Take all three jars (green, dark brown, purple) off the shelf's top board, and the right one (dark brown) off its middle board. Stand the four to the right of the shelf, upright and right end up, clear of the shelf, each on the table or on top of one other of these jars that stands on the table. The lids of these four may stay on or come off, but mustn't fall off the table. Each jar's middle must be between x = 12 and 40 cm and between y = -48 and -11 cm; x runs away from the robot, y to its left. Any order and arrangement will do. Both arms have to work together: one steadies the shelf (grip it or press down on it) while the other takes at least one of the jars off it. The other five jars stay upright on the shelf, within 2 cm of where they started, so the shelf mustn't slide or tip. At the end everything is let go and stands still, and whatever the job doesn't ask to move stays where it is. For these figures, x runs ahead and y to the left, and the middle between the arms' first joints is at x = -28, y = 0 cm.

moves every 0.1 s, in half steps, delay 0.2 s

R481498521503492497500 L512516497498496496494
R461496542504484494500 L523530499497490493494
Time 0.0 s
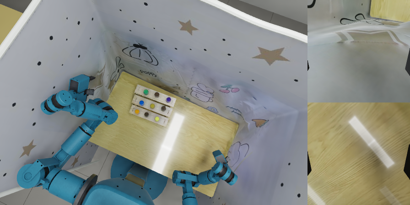C579 R596805222512596524543516411072e552796190 L415731318520582554470558424072e439732277

R436492569507474491500 L547556493492484491485
R415490590512466486500e471508482 L563576489489478485487
R405490594512464486494e484510478 L569586484489476483482
R409490593509462485494 L571590483487476484485e487612453
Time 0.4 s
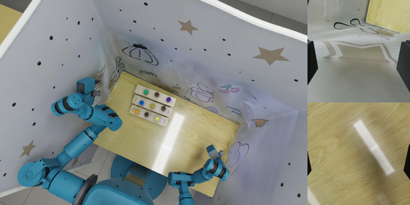C579 R586803234514594530556518419072e546796190 L422741317520582553483556419057e443741269

R410490595510464487495 L566590487487478486481e475608456
R408490595512464486500e496496500 L564588488487476486485
R405490594512462486500e513496505 L563592491487476486481
R411492592509464485500 L563594491489478485485e469584442
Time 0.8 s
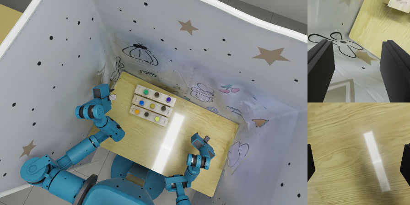C579 R566800255514590542577517439066e541796188 L438760313522584549508549413031e443762255

R409490593509464485495 L558598493489476485486e468576440
R405488594512464486495e520480526 L554600494487476486490
R406490592512464486500e534476534 L549602497487476484500
R413492591511464485500 L543606499487476484500
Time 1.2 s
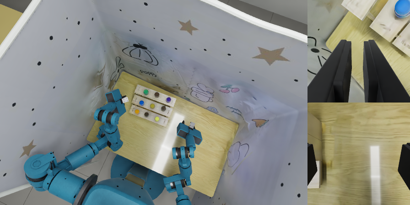C579 R546798276509584553592512464062e541793191 L452780312524585546531538413006e437779241

R415490590509466485500 L533602506490478487500
R415490586510468487500e521458545 L524596510490478487500
R437492561507476491500e533464538 L512568508492486491500
R464498539505484491500 L505544507494492496500
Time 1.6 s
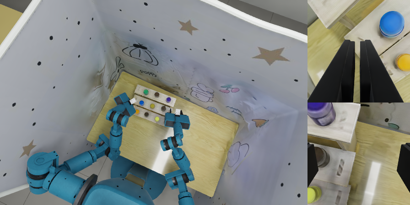C579 R527795297502579562599504491061e545787198 L461802312526586543551526418003e433788229

R483500520503492497500 L500520506498494496500
R494502502e509494507 L498504505e492506506
Re510496504 L498498505e493504509
L498498505
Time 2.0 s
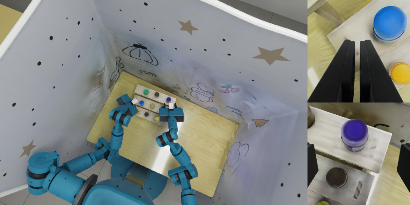C579 R520794304500577564600500500061e548783203 L463810312528587542556521420003e431791225

R496502502 L500498506
R496502500 L499498507
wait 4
R500512515 L503508516
R499522533 L503516533
R499536539e527480517 L503532533
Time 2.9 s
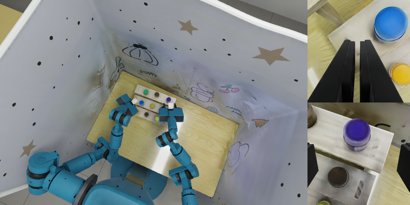C579 R520795305499577564600500501061e550782204 L463810313528587542556521420003e430791226

R499544544e534478518 L502546532
R508542534 L501542517
R504536520 L500538504
R500526511e520490507 L501528502
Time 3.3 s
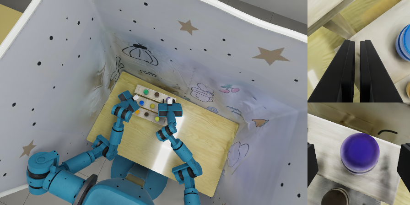C579 R519802313499576565600500501061e554779207 L464817320528586542556521420003e428792229

R500518506e528486510 L500518500e506496489
R507506506 L500508500e509494492
hold
hold
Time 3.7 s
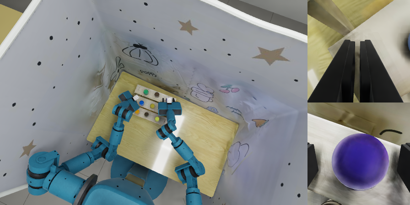C579 R519808316499577564600500501061e556777207 L463822321527586542557521420003e427793227

hold
L500502500
L500504500
L498504501
L500504500
L500504500
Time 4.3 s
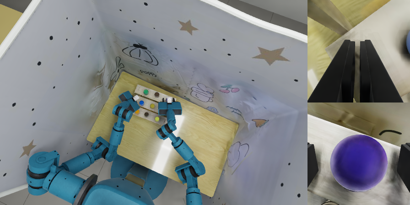C579 R519807316499577564600500501061e557777208 L464823321527586542557521420003e427793226

L500506500
L500506500
L499506498
L500504500
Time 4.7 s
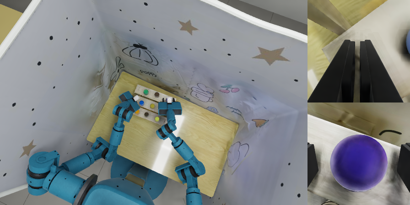C579 R519807316499577564600500501061e557777208 L464824321528586542556521420003e427793226

L500500500
hold
hold
hold
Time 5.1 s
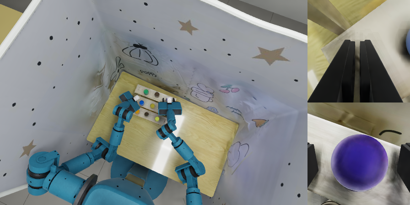C579 R519807316499577564600500501061e557777208 L464824321528586543556521420003e427794226

L500502500
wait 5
R500500500500500500465
R500500500500500500465
R500500500500500500478
R500500500500500500492
R500500500500500500492
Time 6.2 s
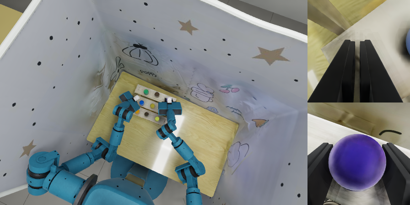C579 R519807316499577564600500501035e557777208 L464824321528586543556521420003e427794226

R500500500500500500492
R505476496
R510452493
R518454492
R526464489e538482508
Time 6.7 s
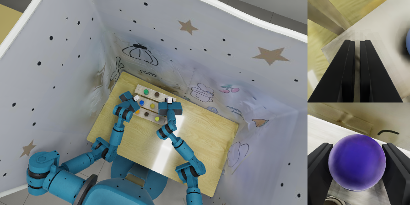C579 R520804315499577564600500501035e558776208 L464824321528586543556521420003e427794226

R517482493e531486506
R507496501
hold
hold
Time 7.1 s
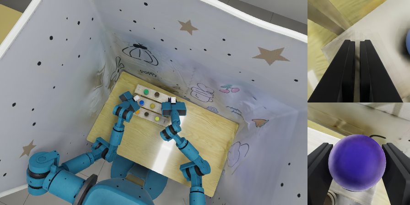C579 R524798314500576565600500501035e563774210 L464824321528586543556521420003e427794226

hold
R525500492500504500490
R549500483500508500490
R588502471500514500490
R617504463500516500490
R619532467500518500490
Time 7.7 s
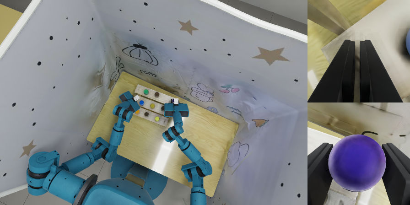C579 R531798311502577564600500497034e567775207 L464824321528586543556521420003e427794226

R611558470500518500490
R580592484498518501490
R549616497498518501490
R522626501499510498490
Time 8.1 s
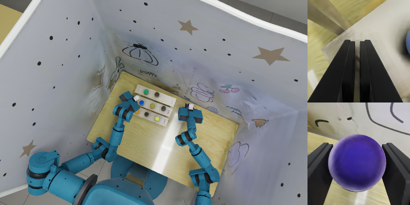C579 R557809305512576564598500481034e578783196 L464824321528586543556521420003e427794226

R509628507
R504616505
R503600503e470524480
R503580501e472520486
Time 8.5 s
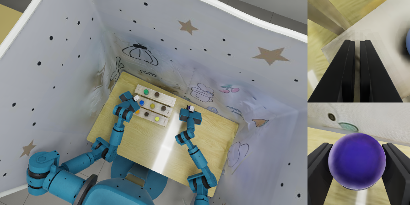C579 R560836307515576563597500477034e575790189 L464824321528586543556521420003e427794226

R499566498
R499546498
R499528498
R500512500498500501527
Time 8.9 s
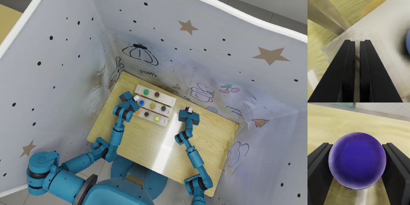C579 R561849307515576563597500477034e571793187 L464824321528586543556521420003e427794226

R500504500498500501527
R500502500500500500516
hold
hold
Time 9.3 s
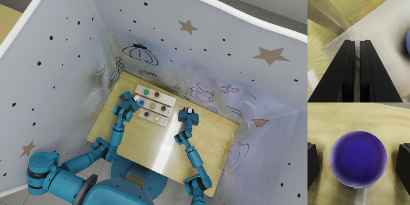C579 R561852307515577562597500477060e570793187 L464824321528586543556521420003e427794226

hold
R496474491
R492446482
R481414465
R473392446503504501500
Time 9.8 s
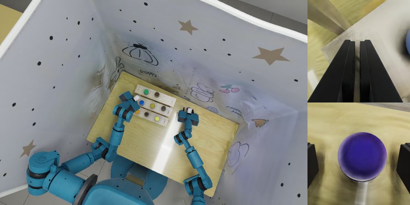C579 R559848305515577562597499477061e571794186 L464824321528586543556521420003e427794226

R462392436503508501500
R455396430500512500500
R424410450501512502500
R398424469501512502500
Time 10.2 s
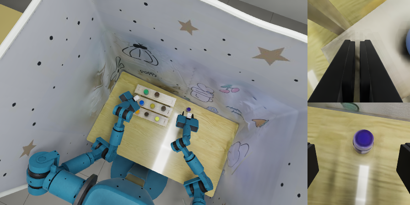C579 R554826293519577561596499472061e570795184 L464824321528586543556521420003e427794226

R379448497501512502500
R367464519503512501500
R371478529500510500500
R374486536500510500500e416440559
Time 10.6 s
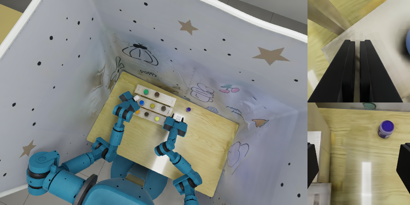C579 R532812288524577559592500461061e553792192 L464824321528586543556521420003e427794226

R410490527502508499500e467436562
R445490519501504497500
R479494511
R496494506
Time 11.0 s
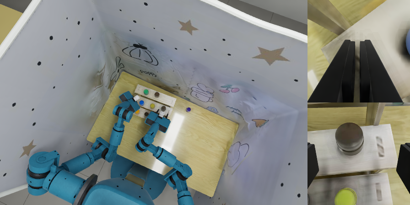C579 R509810294529577557589501455061e539781203 L464824321528586543556521420003e427794226

hold
hold
R507512512
R512524523
R517538530
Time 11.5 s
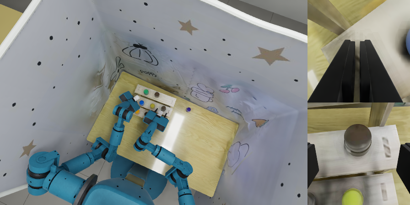C579 R508810295529577557589500454061e539777207 L464824321528586543556521420003e427794226

R520548533e528486514
R517544525500500500494e529484516
R518532521501500497494
R508524509
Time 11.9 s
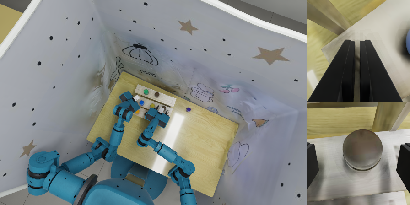C579 R510818301529577557589501454059e542776208 L464824321528586543556521420003e427794226

R502516506
R502508504500500500471e511490511
R500502500500500500471e513490510
R503496503500500500483
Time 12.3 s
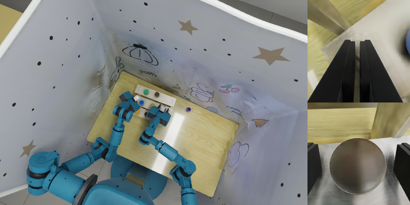C579 R512823304529577557589500454049e543776209 L464824321528586543556521420003e427794226

R500500500500500500492
R500500500500500500492
R500500500500500500492
R506476493
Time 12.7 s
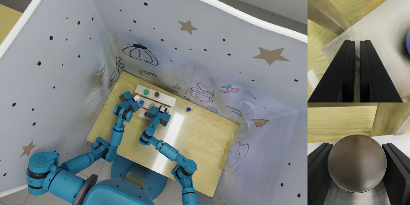C579 R512823304529577557589500454034e545774210 L464824321528586543556521420003e427794226

R510450487
R515454483
R520466476
R513484486e526494504
R503498497e514492507
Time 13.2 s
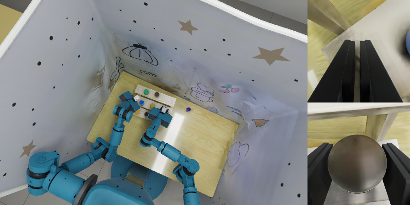C579 R514815300529577557589500454034e548774210 L464824321528586543556521420003e427794226

hold
hold
hold
R524500490 L497478497
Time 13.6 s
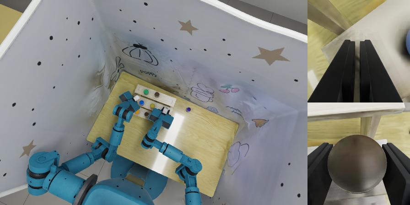C579 R516814299529577557589500454034e552773210 L464824321528586543556521420003e427793226

R549500477500498500490 L492452492
R588502461500496500490 L475426467502500499505
R619504447500494500490 L462406442502500499505
R627524451500494500490 L455420430500500500533
R624542460500496500490 L450436423502500499532
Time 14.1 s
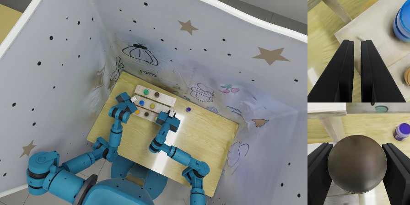C579 R532813291527576559591500458034e568778204 L458810313527587542556521420006e429792225

R592580491 L462460442502500499530
R559610521497498499490 L475478463500500500515
R534610523e491532465 L489488483
R520602522e473534472 L497496499
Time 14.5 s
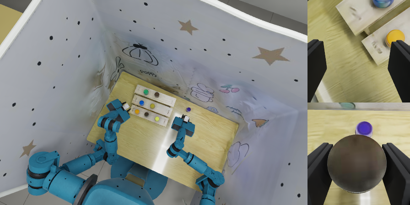C579 R551826289525576559592501460034e584784193 L450801301527586542556521420048e430792223

R505588511 Le487508510
R503570503 Le487510510
R500546500
R502528499
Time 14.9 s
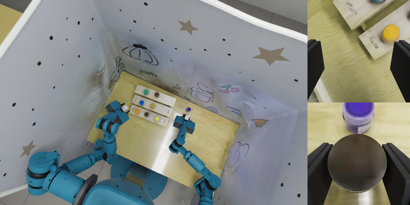C579 R555846293525577559592500460034e581789188 L449800300527587542556521420049e429792223

R500514500500500500527
R499504498500500500527
R500500500500500500516
hold
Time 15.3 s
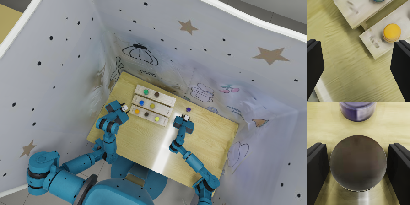C579 R555852293525577559592500460052e579790187 L449800300527587542556521420049e429793224

hold
hold
R495476493
R494454485
R490418487
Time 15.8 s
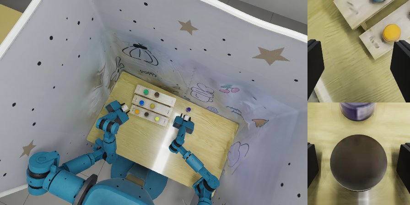C579 R555851293526577559592500460061e580790187 L449800300527587542556521420049e428793224

R493388488
R492378501503492501500
R493378509503482501500e520474522
R490378517502480499500e513468531
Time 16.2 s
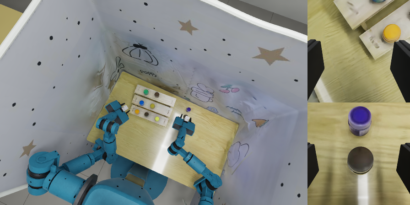C579 R552832290525577559592500462061e583786190 L449800300527587542556521420049e428793224

R480380524501480502500
R449398534501480502500
R424414545502480499500
R401442548502478499500e435472556
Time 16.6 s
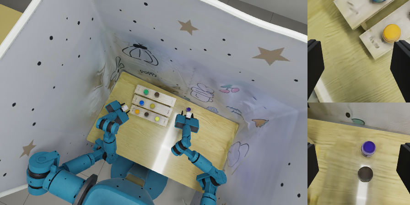C579 R549806294515577562597500476061e585779197 L449800300527587542556521420049e428793224

R393464550503478501500e422482546
R386480548501480502500
R384488549500480500500
R389492545500480500500
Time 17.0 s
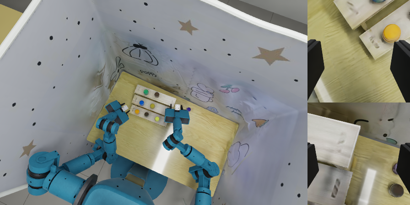C579 R528796304505576564600500492061e573771209 L449800300527587542556521420049e428793224

R396492542500480500500
R426494529500486500500e445480519
R451496518500492500500e461488510
R475498508
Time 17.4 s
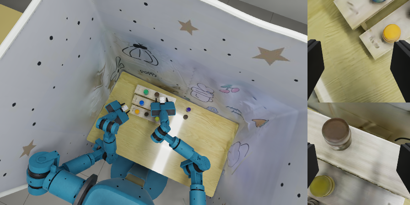C579 R505794313495577564600500507061e560765216 L449800300527587542556521420049e428793224

R496498500
hold
hold
hold
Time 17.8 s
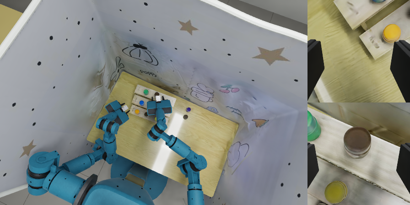C579 R500794315494576564600501509061e555763217 L449800300527587542556521420049e428793224

R499512513
R498526525
R497540529
R496548532
R498544525
R499536518
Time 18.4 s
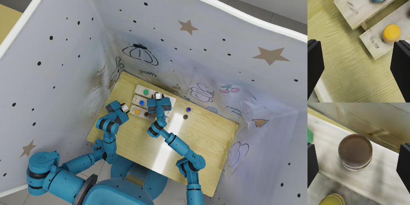C579 R500801322494576564600500509061e553763217 L449800300527587542556521420049e428793224

R498524512
R498516505
R499508503500500500466
R500502500500500500466e506492504
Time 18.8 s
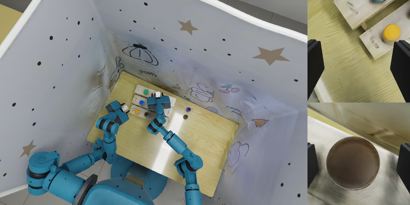C579 R500807325494576564600500509061e550764217 L449800300527587542556521420049e428793224

R500500500500500500479e506492504
R503498501499500498492
R500500500500500500492
R501500502500500500492
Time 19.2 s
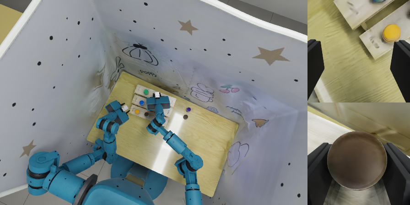C579 R499808324494577564600500510035e550763217 L449800300527587542556521420049e428793224

R507476497
R510450493
R516454491
R528466488
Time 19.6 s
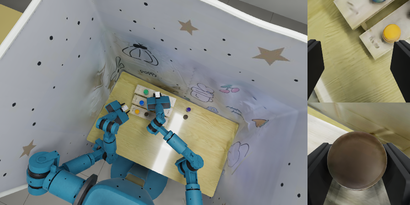C579 R500804324494577564600500510035e551762218 L449800300527587542556521420049e428793224

R519482494
R504496500
hold
hold
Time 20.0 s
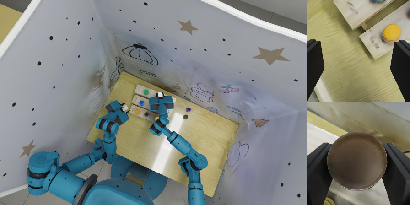C579 R504798322494577564600500510035e556761218 L449800300527587542556521420049e428793224

R522500486500504500490
R543500473500508500490
R575502455500512500490
R599502441500516500490
R610504436500518500490
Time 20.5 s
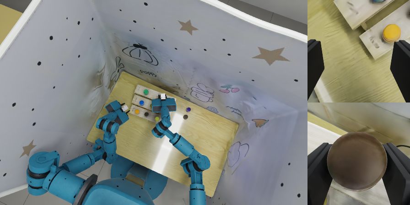C579 R510798318496577564600500506034e561764216 L449800300527587542556521420049e428793224

R609504434500518500490e555554446
R606510433500518500490e546558439
R601520431498518501490
R583548430498518501490
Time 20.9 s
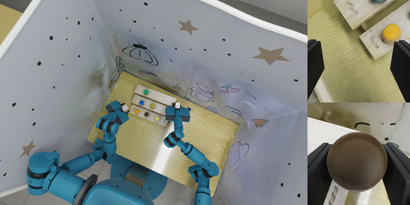C579 R534798304505576564600500492034e575774206 L449800300527587542556521420049e428793224

R566576431500518500490
R536600441500512500490
R509616450
R495622458e482558421
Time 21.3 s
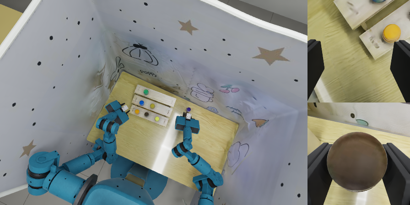C579 R550810290514576563598500479034e583786190 L449800300527587542556521420049e428793224

R491622465e472552429
R488610471
R491596478
R496578484
